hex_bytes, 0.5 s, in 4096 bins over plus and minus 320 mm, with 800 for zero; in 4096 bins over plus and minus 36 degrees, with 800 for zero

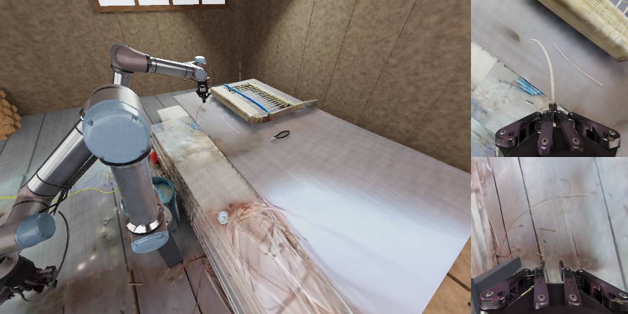R -623 726 192, 3 100 2, -95 3 -32, 32. L -252 645 1448, 0 100 -1, 93 0 -38, 3. Camera 919, 0 65 76, 100 0 0

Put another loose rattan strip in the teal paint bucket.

800800800800800800A2A54FAD37E683E7DB8FDFFD
